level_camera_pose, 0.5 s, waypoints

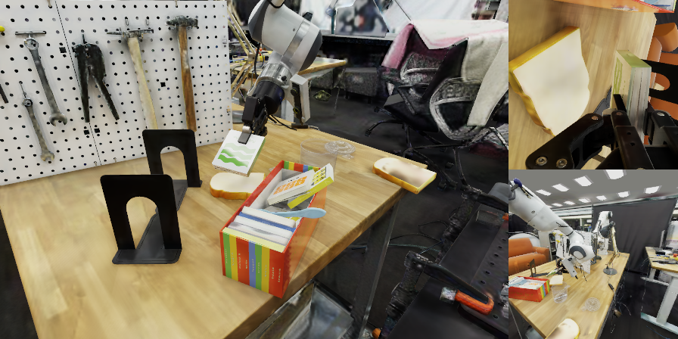R -23 275 635, -38 52 -77, -20 -86 -48, 19. Camera 392, 0 48 88, 100 1 0
R494569409462552423480414452019

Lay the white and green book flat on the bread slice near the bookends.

R492580410464552422479414453000
